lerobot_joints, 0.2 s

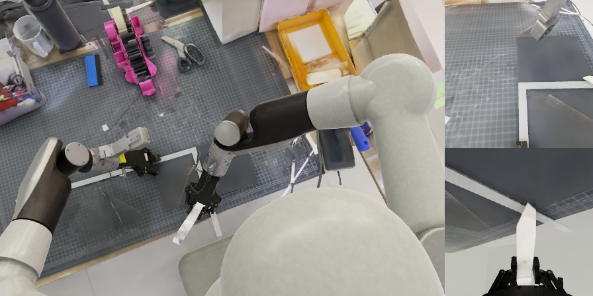R joints 90 14 -127 -83 -125 11 -47, 255 94 63, -49 53 -69, -74 -68 0, 22. L joints -68 46 99 -68 -39 -5 -54, 433 156 15, -2 -68 -73, -100 4 -1, 0. Camera 120 72 1071, 26 -9 -96, -33 -94 0
{"right_j1.pos": 90.3, "right_j2.pos": 14.1, "right_j3.pos": -126.5, "right_j4.pos": -83.0, "right_j5.pos": -124.7, "right_j6.pos": 10.7, "right_j7.pos": -46.5, "right_grip.pos": 32, "left_j1.pos": -67.9, "left_j2.pos": 46.4, "left_j3.pos": 98.5, "left_j4.pos": -68.2, "left_j5.pos": -39.3, "left_j6.pos": -5.5, "left_j7.pos": -54.1, "left_grip.pos": 0}

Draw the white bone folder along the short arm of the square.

{"right_j1.pos": 90.4, "right_j2.pos": 14.7, "right_j3.pos": -126.7, "right_j4.pos": -85.6, "right_j5.pos": -124.8, "right_j6.pos": 10.0, "right_j7.pos": -45.0, "right_grip.pos": 0, "left_j1.pos": -67.7, "left_j2.pos": 46.4, "left_j3.pos": 98.8, "left_j4.pos": -68.1, "left_j5.pos": -39.1, "left_j6.pos": -5.2, "left_j7.pos": -53.9, "left_grip.pos": 0}
